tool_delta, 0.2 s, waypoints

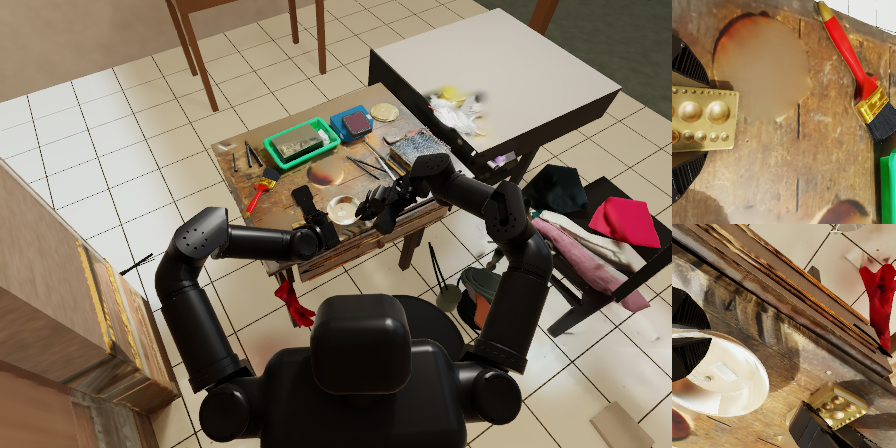R 63 997 721, -53 82 22, -76 -57 31, 6. L -112 1011 672, -29 80 53, 88 0 48, 53. Camera 1029, -1 82 57, 100 1 0

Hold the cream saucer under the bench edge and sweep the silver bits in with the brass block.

R498497505500499501494 L499501500499500501459
